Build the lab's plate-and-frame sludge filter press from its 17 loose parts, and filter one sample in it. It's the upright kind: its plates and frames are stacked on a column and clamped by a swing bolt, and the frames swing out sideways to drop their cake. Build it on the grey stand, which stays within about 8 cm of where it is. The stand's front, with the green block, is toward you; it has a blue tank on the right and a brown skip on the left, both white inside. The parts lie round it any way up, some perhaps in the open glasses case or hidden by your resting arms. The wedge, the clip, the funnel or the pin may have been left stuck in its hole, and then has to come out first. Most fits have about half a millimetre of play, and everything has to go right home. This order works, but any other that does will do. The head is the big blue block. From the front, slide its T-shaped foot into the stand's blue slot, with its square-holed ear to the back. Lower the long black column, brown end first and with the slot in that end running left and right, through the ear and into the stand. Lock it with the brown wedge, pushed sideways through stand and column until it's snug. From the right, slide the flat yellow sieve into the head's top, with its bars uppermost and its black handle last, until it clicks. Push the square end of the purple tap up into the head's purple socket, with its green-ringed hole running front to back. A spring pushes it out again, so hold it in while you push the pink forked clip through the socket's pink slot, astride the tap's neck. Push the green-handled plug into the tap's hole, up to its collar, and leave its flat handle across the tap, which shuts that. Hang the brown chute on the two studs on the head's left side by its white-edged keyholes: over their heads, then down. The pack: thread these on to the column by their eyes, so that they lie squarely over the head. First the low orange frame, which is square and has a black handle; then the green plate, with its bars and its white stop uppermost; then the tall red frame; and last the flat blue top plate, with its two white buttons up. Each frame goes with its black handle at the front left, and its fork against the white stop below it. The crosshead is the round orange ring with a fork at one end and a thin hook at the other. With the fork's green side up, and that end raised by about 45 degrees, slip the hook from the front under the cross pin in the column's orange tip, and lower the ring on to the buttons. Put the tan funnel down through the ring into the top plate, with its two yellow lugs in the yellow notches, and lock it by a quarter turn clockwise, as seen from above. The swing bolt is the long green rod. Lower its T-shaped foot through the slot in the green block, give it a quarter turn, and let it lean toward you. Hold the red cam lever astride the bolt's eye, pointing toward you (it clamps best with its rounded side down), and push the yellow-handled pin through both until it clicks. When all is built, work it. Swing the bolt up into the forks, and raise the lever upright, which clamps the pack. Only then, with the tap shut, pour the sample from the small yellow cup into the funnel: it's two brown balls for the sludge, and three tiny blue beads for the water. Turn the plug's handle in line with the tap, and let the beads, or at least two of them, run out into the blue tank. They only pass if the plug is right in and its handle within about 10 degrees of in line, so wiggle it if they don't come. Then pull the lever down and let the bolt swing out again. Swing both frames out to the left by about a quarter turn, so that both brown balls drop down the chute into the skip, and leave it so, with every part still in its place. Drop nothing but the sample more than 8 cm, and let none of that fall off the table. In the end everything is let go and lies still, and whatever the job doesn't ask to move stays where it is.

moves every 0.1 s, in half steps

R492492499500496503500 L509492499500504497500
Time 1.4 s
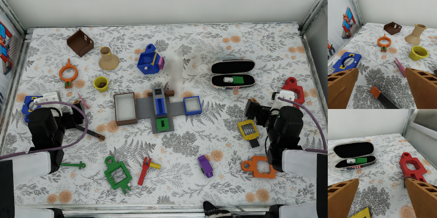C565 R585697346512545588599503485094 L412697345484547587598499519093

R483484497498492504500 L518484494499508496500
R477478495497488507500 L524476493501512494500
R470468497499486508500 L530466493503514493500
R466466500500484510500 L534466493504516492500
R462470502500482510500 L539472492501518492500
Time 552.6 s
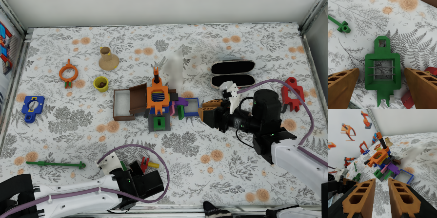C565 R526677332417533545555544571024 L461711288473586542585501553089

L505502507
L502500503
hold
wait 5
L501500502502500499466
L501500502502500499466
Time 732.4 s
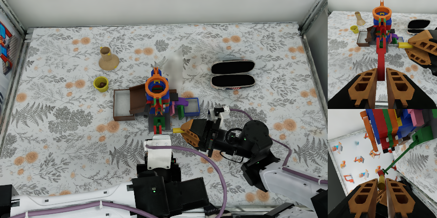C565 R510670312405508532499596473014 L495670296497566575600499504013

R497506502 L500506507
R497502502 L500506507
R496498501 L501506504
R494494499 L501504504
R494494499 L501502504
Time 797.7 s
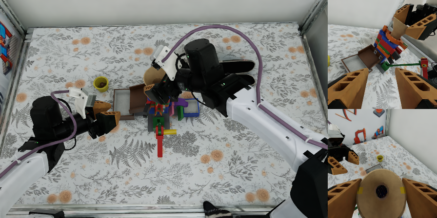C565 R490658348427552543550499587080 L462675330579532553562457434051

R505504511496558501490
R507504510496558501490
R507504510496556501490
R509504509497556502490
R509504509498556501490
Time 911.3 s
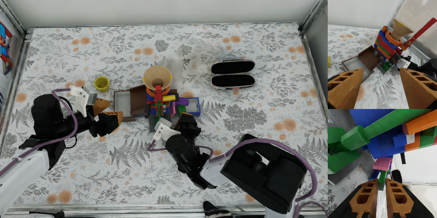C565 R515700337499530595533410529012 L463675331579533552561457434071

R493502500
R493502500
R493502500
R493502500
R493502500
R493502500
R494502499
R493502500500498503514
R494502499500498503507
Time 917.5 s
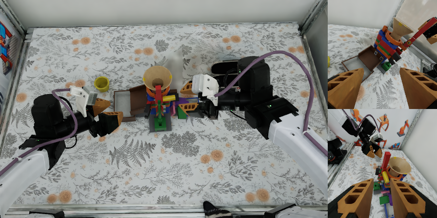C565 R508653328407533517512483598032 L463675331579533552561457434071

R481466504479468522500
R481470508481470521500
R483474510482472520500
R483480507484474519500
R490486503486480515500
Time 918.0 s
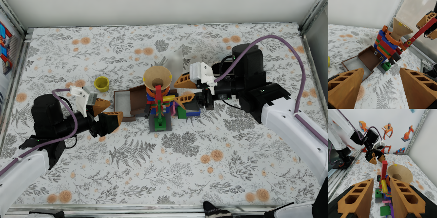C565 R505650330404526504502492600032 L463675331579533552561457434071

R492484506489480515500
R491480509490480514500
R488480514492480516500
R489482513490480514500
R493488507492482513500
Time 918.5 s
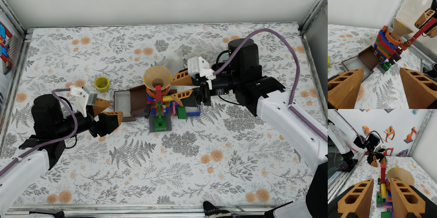C565 R503649332403523499498496600032 L463675331579533552561457434071

R497488507494486512500
R500490503495488511500
R500490503497488510500
R501490504500488510500
R501490504500488510500
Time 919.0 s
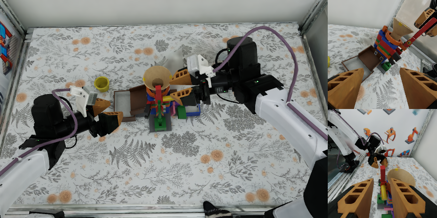C565 R502648332402520496495499600032 L463675331579533552561457434071

R501492504500490507500
R501490502502492506500
R500490497503494505500
R499496496
hold
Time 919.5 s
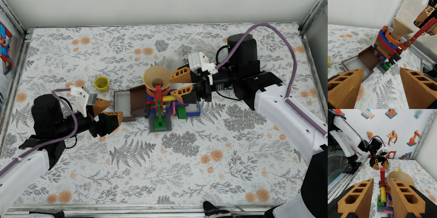C565 R502647332402517492491499600032 L463675331579533552561457434071

hold
R501504502
R500504500
R500504500
R500504500
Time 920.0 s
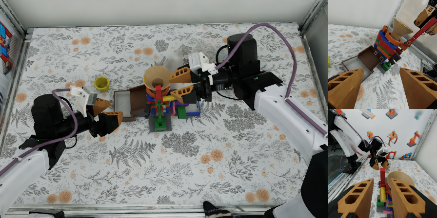C565 R502647332402517491491498600032 L463675331579533552561457434071

R501504502
R501504502
R500504500
R496504501
R493506500
R488506501
R486508500498504497500
R484512499496504498500
R483514500495504496500
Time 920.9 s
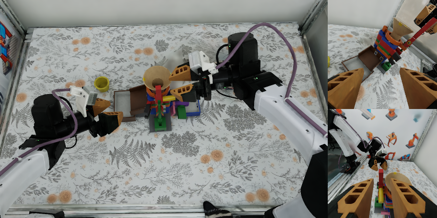C565 R502646333402516492492495600032 L463675331579533552561457434071

R478516496495504496500
R475518496494504495500
R472520495494504495500
R472522498494506495500
R472524498494506495500
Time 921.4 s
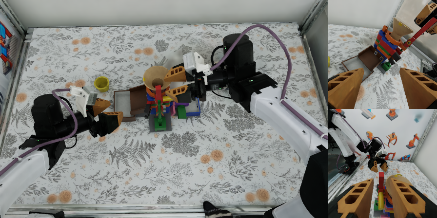C565 R499646333402516493492494599032 L463675331579533552561457434071

R470524499492506496500
R477520499492506496500
R478520501492506496500
R478518501494504495500
R478518501494504495500
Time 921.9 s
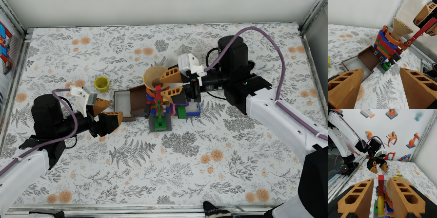C565 R496647332402516493492495600032 L463675331579533552561457434071

R474518499494504495500
R474514499495504496500
R477510499496504498500
R481510501496504498500
R487510502496506498500
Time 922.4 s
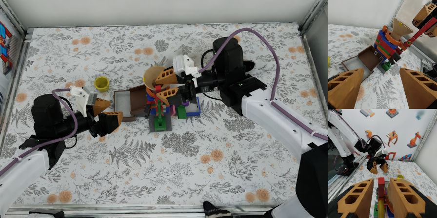C565 R493648332402517493492495600032 L463675331579533552561457434071

R488512501495504496500
R490512500495504496500
R489514498495504496500
R492512499495504496500
R496510501496504498500
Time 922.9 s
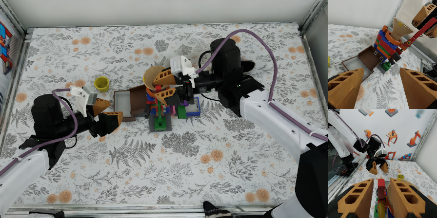C565 R492649332402517494493496600032 L463675331579533552561457434071

R500506500
R501504502
hold
hold
hold
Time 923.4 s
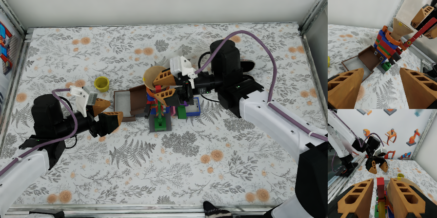C565 R492650332402518495495497600032 L463675331579533552561457434071

hold
hold
R499496496500498500490
R500494493500498500490
R501494494500498500490
R501494494500498500495
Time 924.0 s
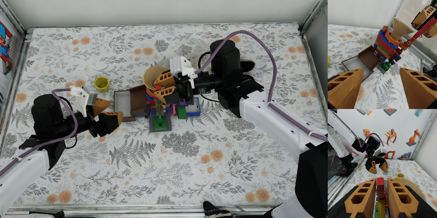C565 R492650332402518495495497600019 L463675331579533552561457434071

R501496494
R501494494
R501494494
R501496494
R501496494500498500488
R501496494500498500488
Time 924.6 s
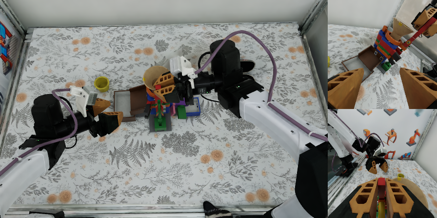C565 R492650332402518495494497600012 L463675331579533552561457434071

R499496496500500500494
R499496496500500500495
R499496496500500500495
R500496497
R500496497
R500496497
R500496497
R500496497
R500496497
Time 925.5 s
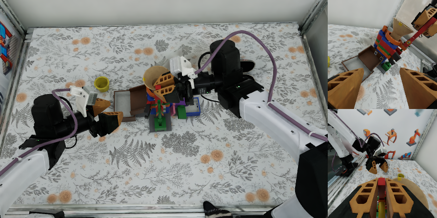C565 R492650332402518495494497600012 L463675331579533552561457434071

R500496497
R500496497
hold
hold
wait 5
R500498497506500501490
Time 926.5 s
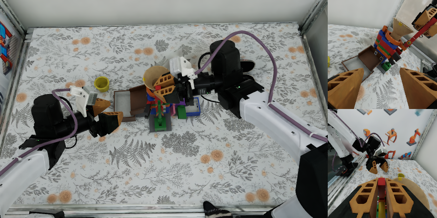C565 R492650332402518495494498600012 L463675331579533552561457434071

R501498494511500502490
R501500492517500503490
R500500493522500504490
R499500496527502503490
R499500498530502503490
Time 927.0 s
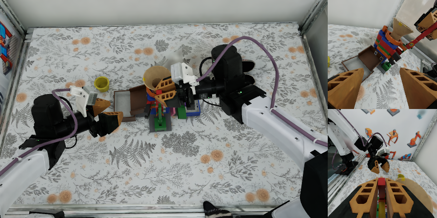C565 R492650329402518495494492599012 L463675331579533552561457434071

R497500500532502504490
R498500501532502504490
R497500502532504504490
R497502502534504503490
R498502504535504504490
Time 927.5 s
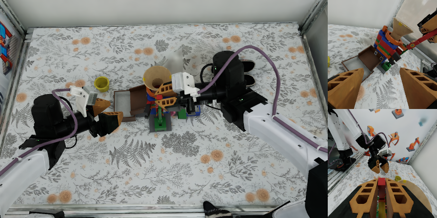C565 R493650326402518497493479597012 L463675331579533552561457434071

R498502504535504504490
R499504506535504504490
R497504507537504503490
R497504507538504505490
R497506507540506504490
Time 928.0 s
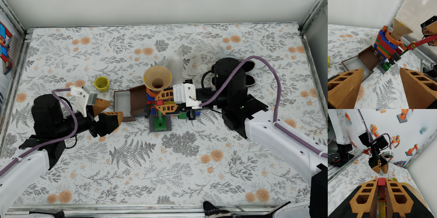C565 R493651323401516498492462592012 L463675331579533552561457434071

R496506508540506504490
R497508510540508504490
R498508511540508504490
R499508513540508504490
R499508513540508504490
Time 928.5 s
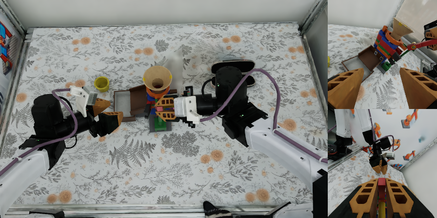C565 R493652320401515500492448585012 L463675331579533552561457434071

R498508514540508504490
R499508513540508504490
R499508513538510505490
R500514510545510505490
R500518507553510506490
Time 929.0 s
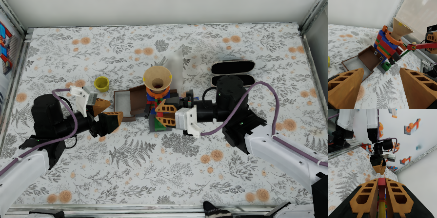C565 R493654317401512502493430572012 L463675331579533552561457434071

R499520506558510505490
R500520503558510505490
R500522503555510505490
R500522500551510506490
R500516507537510503490
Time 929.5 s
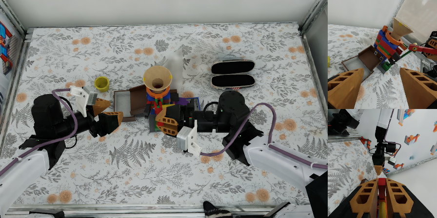C565 R493657314400508505495413549012 L463675331579533552561457434071

R500512507530510503490
R500512507524510503490
R501512504524508503490
R500510507520508503490
R500510507518510502490
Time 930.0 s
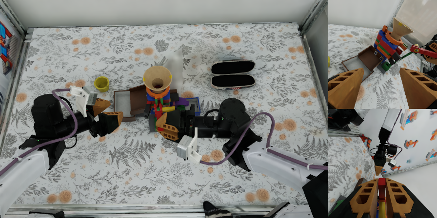C565 R493659311400506506497407537012 L463675331579533552561457434071

R501510504517510503490
R501510502517510503490
R501508509514510502490
R500506514510508500490
R500504517507508500490
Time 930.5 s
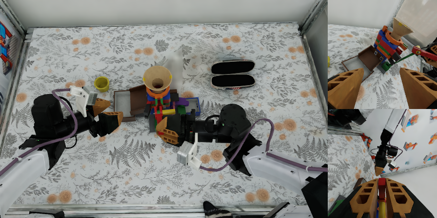C565 R493660309400505506497405532012 L463675331579533552561457434071

R500504517506508501490
R500504517506508501490
R500504517506508501490
R499504516504508502490
R499504513503506500490
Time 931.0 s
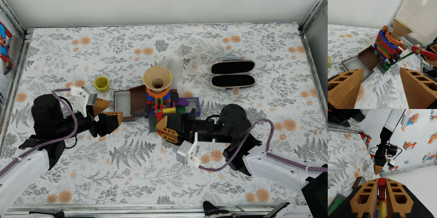C565 R493660310400505508498405530012 L463675331579533552561457434071

R500506510
R499504506
R500504503
hold
hold
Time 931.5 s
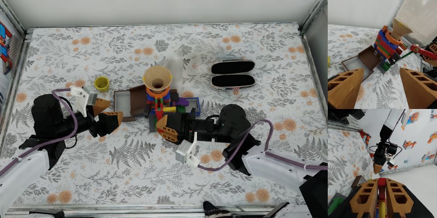C565 R493660311401504510499404529012 L463675331579533552561457434071

hold
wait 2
R500508490506500501490
R503514480513500501490
R502520469518500502490
R501522460520500500490
